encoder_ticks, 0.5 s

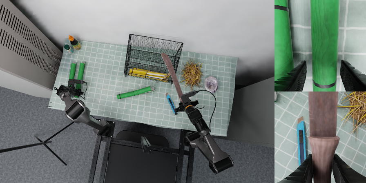R joints 30 58 -40 -12 50 8, 219 -206 163, 43 7 -90, 45 -88 14, 26. L joints 54 109 -59 -17 42 66, 228 542 24, 16 -2 -99, -2 -100 2, 47. Camera 40 73 1308, 19 2 -98, 11 -99 0
2385,2713,1597,1906,2618,2135,26,2662,3289,1372,1859,2524,2799,47

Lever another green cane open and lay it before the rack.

2385,2713,1597,1906,2618,2135,0,2663,3302,1388,1845,2494,2814,43
